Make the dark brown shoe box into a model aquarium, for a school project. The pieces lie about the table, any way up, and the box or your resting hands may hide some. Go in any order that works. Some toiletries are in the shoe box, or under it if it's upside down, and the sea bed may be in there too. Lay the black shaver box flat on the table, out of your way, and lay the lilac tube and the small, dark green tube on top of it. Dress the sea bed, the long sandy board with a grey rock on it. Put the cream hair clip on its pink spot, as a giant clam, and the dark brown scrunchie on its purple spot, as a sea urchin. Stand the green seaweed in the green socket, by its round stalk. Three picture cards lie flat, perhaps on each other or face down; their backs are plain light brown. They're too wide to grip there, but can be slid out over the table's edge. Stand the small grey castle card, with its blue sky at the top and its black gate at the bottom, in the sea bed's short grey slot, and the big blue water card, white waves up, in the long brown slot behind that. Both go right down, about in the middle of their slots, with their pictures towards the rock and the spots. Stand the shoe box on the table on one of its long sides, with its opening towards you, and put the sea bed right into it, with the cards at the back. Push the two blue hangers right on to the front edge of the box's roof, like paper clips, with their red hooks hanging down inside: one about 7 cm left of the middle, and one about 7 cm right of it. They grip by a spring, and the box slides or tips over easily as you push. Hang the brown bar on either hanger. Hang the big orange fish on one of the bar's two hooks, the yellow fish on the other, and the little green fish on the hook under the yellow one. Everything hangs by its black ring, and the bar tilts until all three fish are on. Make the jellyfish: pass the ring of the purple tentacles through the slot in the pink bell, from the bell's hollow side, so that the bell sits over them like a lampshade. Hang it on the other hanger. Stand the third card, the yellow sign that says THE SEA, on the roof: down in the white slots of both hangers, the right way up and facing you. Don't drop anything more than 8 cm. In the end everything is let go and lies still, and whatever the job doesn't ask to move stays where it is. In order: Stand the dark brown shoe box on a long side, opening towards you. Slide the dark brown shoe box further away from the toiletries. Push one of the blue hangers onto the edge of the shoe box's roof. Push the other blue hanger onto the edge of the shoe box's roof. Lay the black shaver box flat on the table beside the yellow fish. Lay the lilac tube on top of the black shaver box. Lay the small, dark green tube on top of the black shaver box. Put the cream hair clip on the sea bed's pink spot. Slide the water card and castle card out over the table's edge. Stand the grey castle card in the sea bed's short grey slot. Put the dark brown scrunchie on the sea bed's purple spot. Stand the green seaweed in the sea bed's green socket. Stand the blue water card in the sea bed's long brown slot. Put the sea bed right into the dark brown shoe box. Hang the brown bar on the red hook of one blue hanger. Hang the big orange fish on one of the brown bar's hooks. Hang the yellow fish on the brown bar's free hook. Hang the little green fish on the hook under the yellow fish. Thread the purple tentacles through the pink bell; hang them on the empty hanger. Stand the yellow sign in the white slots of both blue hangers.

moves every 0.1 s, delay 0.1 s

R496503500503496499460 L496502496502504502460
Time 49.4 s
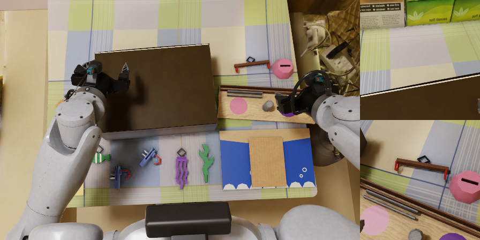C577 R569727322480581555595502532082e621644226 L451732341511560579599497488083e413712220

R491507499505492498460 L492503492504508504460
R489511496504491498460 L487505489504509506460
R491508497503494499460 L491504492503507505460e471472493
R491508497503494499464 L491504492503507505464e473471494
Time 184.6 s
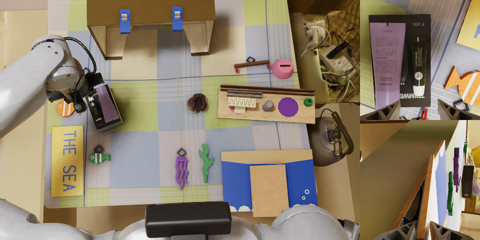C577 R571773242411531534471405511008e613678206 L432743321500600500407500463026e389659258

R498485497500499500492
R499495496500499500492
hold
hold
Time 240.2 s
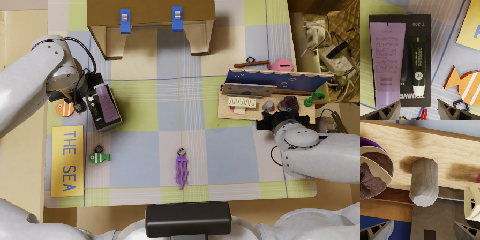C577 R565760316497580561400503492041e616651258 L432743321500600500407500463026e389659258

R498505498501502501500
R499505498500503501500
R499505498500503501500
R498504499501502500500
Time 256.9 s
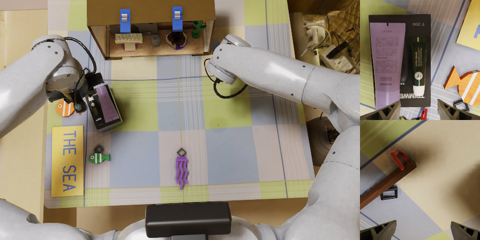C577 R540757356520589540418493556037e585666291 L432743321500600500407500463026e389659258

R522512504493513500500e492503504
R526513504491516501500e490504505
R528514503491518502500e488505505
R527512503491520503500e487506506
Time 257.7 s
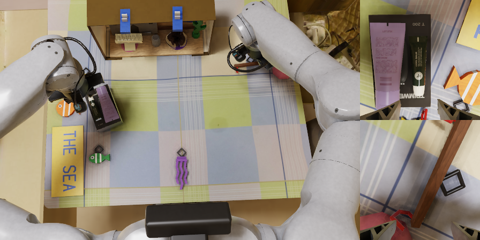C577 R560767358523597503457508590037e577670294 L432743321500600500407500463026e389659258

R511501505496518508500e487506504
R507500504497516508500e488505503
R505499505498514506500e489504503
R503499504499510504500e490503503
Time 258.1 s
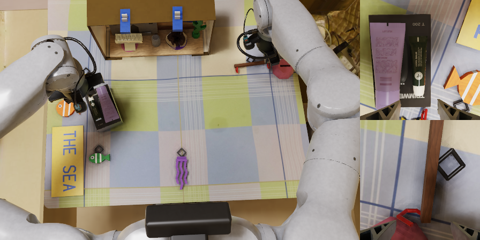C577 R564767359511599492481510598037e573672295 L432743321500600500407500463026e389659258

R500499503500505503500e495502501
Re497501501
hold
hold
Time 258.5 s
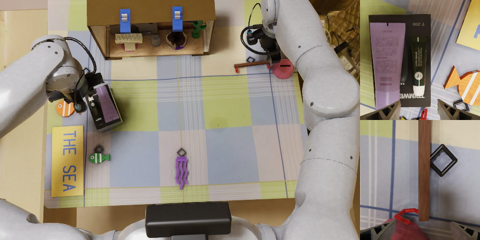C577 R564767360506599491487510599037e571672296 L432743321500600500407500463026e389659258

hold
hold
R498505500500500500488
R496511499499500500488
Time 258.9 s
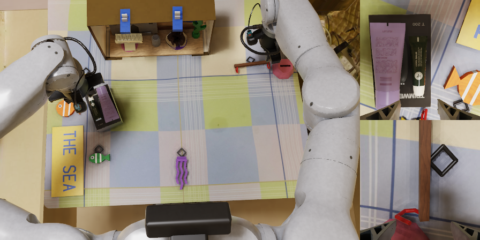C577 R564767360506599491487510599035e570673296 L432743321500600500407500463026e389659258

R495516497499499500494
R494516496
R496513497
R498513497
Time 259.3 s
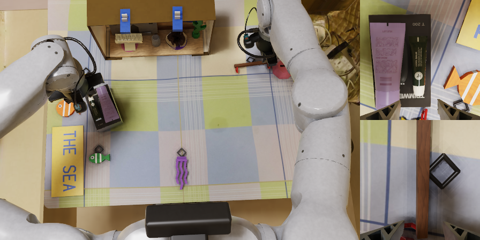C577 R563772360506599491487510599026e566676296 L432743321500600500407500463026e389659258

R498515497
R499514497e476514500
R499512498e472514499
R499511498e473513499
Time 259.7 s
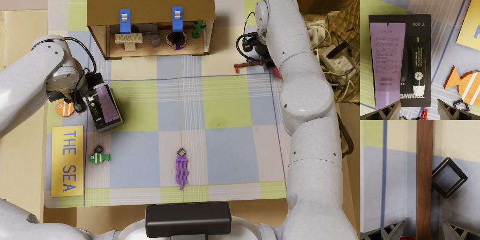C577 R563777359507599491486510599026e561680295 L432743321500600500407500463026e389659258

R497507497499501500473e481509499
R497504498499501500473e488504500
R497502499499500501488
R498501499499500501491
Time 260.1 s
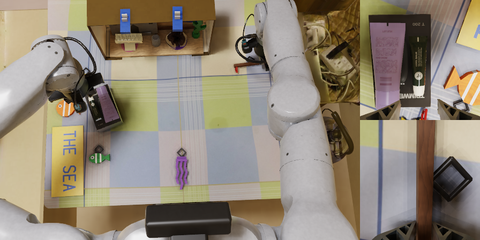C577 R563779359507599491487510599009e555683295 L432743321500600500407500463026e389659258

R498501499499500500491
R498501499499500500491
R499495498
R499489497
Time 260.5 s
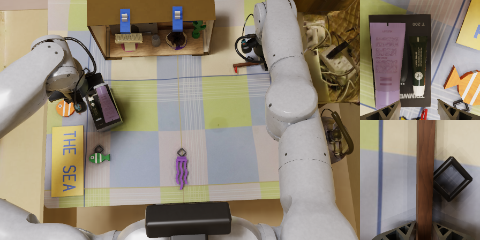C577 R562779359507599490487511599009e556682295 L432743321500600500407500463026e389659258

R494479492e564467499
R490472486e578459495
R500479480e559468494
R505489484e532483495
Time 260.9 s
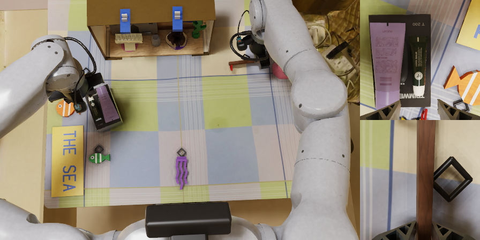C577 R558772357506599490487510599009e567676296 L432743321500600500407500463026e389659258

R506496495
R503499500
hold
hold
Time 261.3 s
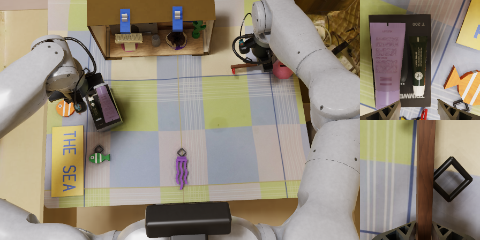C577 R559770354506599490487511599009e576671294 L432743321500600500407500463026e389659258

R493495500508500500491
R484490500517501501491
R480485496519500502491
R482485495518500501491
R481486496518500501491
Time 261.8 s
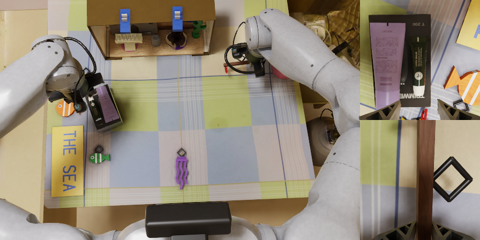C577 R552766355505599513488487598009e587668289 L432743321500600500407500463026e389659258

R480486496518500502491
R480487495518500502491
R480488495518501502491
R479489494518501502491
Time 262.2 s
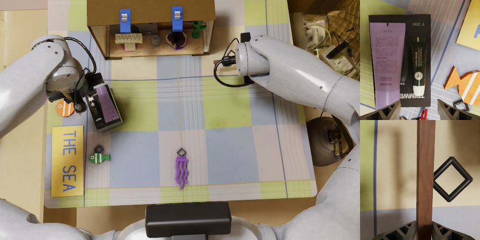C577 R544760355503591541489459591009e595668283 L432743321500600500407500463026e389659258

R479490494518500501491
R479491493517500501491
R479491494517500501491
R480491494516500502491
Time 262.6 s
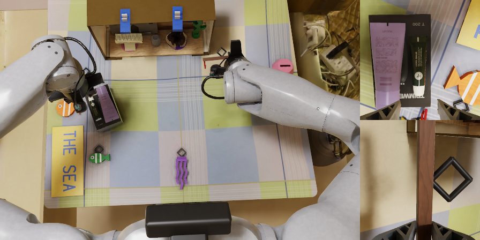C577 R536754355502576565491435575009e598674279 L432743321500600500407500463026e389659258

R479492494515500502491
R481492495515501501491e476467535
R481487500517502498491e471473537
R480480505520501497491e471488528
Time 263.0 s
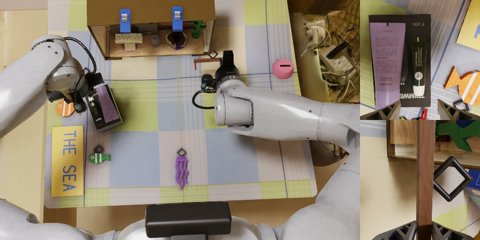C577 R529752353499561579496421561009e595674282 L432743321500600500407500463026e389659258

R479483503519500498491e475503518
R476487501518499499491
R476489500518499501491
R478493500516500501491
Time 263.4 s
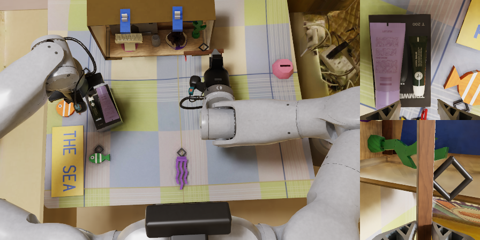C577 R521743355501536593496407536009e585675288 L432743321500600500407500463026e389659258

R481495501514500501491e480521502
R482494502513500501491e480519502
R482492503513500501491
R484493505512500501491
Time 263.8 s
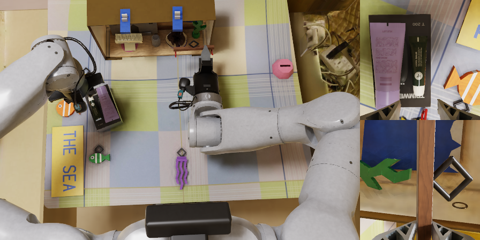C577 R514739356501514599498401514009e578684288 L432743321500600500407500463026e389659258

R486494506510500501491
R488494507510501500491
R488493507510501500491
R484491510513500501491e480520494
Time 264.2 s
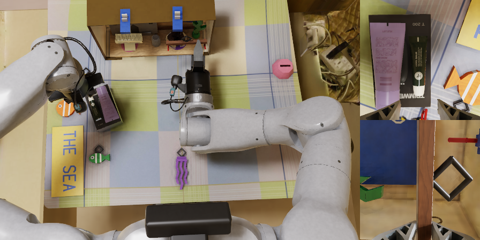C577 R509735359502497600499400497009e571691287 L432743321500600500407500463026e389659258

R480486514517500502491e473524491
R489496508509501501491
R495502501
hold
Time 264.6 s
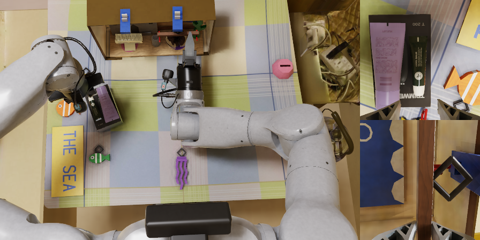C577 R504731363502481598501402481009e564697285 L432743321500600500407500463026e389659258

hold
hold
R499501503
R499501506
R499499507
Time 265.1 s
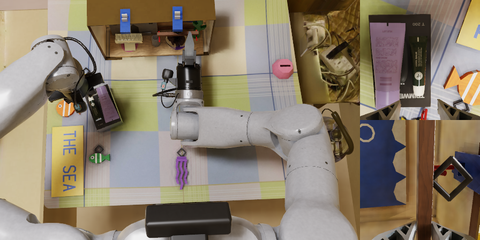C577 R504732364502481598501402481009e564697285 L432743321500600500407500463026e389659258

R499499507e499506496
R499500507e499508494
R504505505
R503504505
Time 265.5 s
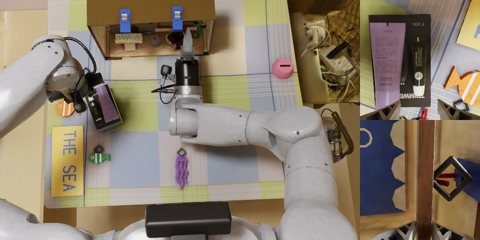C577 R503732367502481598501402481009e563698284 L432743321500600500407500463026e389659258

R500501503
R499500502
R500501503e500506495
R500502503e499507494
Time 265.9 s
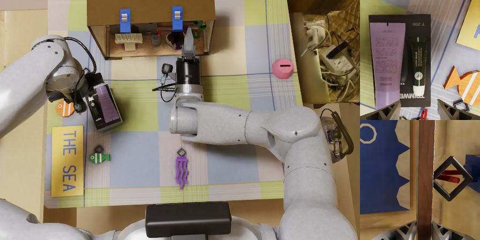C577 R503732368502481598501402481009e563698284 L432743321500600500407500463026e389659258

R503505502
R502504503
R500502503
R500502502
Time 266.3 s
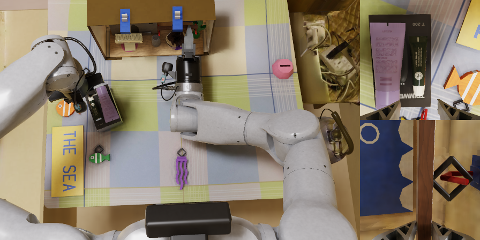C577 R504734369502481598501402481009e562700283 L432743321500600500407500463026e389659258

R499503502
R499504502e498507494
R499504501e498508493
R503506501
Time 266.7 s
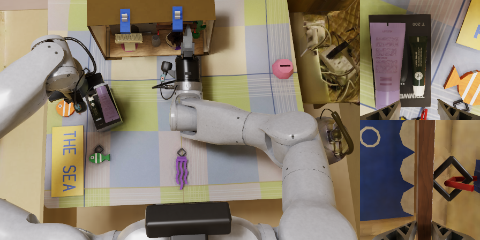C577 R503734370501480598501402480009e561701282 L432743321500600500407500463026e389659258

R501504501
hold
hold
hold
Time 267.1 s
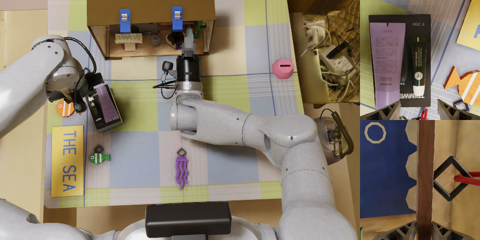C577 R504735371502481598501402481009e561702281 L432743321500600500407500463026e389659258

hold
R499500499500500500515
R499500499500500500515
R500500500500500500512
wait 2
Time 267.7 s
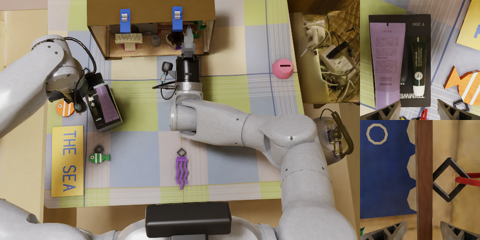C577 R503736370502481598501402481023e561702281 L432743321500600500407500463026e389659258

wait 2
R500500494
R500502488
R500504485
R502503491
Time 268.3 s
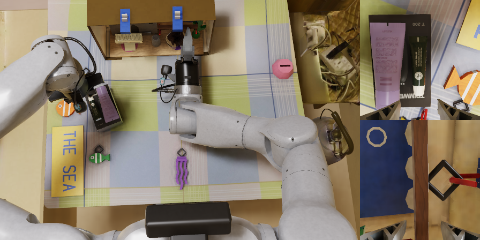C577 R503736367502481598501402480023e562703280 L432743321500600500407500463026e389659258

R504503491497500500500
R507503489495500500500e516503491
R508503487493500500500e519503490
R509504487493501501500
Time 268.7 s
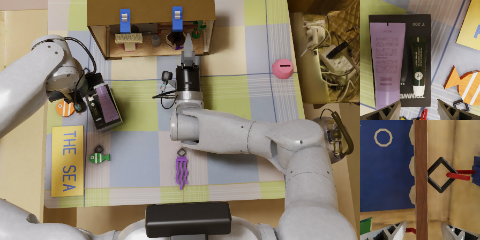C577 R504737363501485599501401485023e566703279 L432743321500600500407500463026e389659258

R511501491491501501500
R514501493486500500500
R513495497489499500500
R509488501493498499500
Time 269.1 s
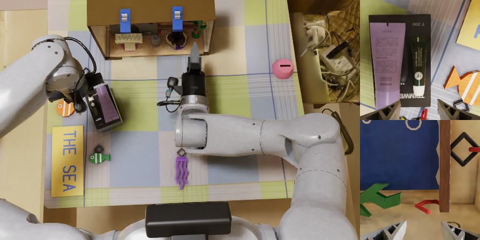C577 R508739359502503600502400503023e573697281 L432743321500600500407500463026e389659258

R511496499491500500500
R510494499492500500500
R510495499491500500500
R512495499488499500540
